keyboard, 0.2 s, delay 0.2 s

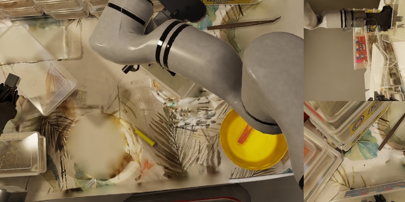R -53 844 215, 11 99 9, 68 0 -73, 6. L -310 716 152, 38 3 92, -1 100 -3, 2. Camera 856, -10 98 15, 100 10 0

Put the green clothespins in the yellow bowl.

R> a1 r16 s1 x6 L> x2
